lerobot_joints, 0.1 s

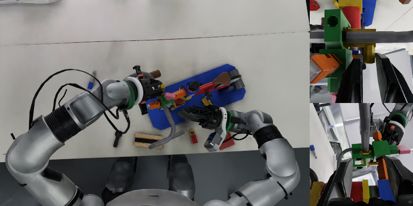R joints -66 -68 87 21 -43 -57 -72, 255 -74 183, 14 96 24, 7 -25 97, 37. L joints -126 58 -102 -3 75 -36 19, 313 -10 217, 28 -65 -71, 92 39 1, 12. Camera 176 -7 862, 15 2 -99, 3 -100 -1
{"right_j1.pos": -66.4, "right_j2.pos": -68.5, "right_j3.pos": 87.0, "right_j4.pos": 21.0, "right_j5.pos": -42.8, "right_j6.pos": -57.0, "right_j7.pos": -71.9, "right_grip.pos": 45, "left_j1.pos": -125.9, "left_j2.pos": 58.1, "left_j3.pos": -101.7, "left_j4.pos": -2.8, "left_j5.pos": 74.6, "left_j6.pos": -35.6, "left_j7.pos": 19.3, "left_grip.pos": 15}

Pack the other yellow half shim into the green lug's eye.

{"right_j1.pos": -59.0, "right_j2.pos": -75.2, "right_j3.pos": 87.7, "right_j4.pos": 17.0, "right_j5.pos": -46.3, "right_j6.pos": -51.3, "right_j7.pos": -74.8, "right_grip.pos": 46, "left_j1.pos": -126.0, "left_j2.pos": 58.1, "left_j3.pos": -101.8, "left_j4.pos": -2.2, "left_j5.pos": 74.9, "left_j6.pos": -35.6, "left_j7.pos": 19.7, "left_grip.pos": 0}
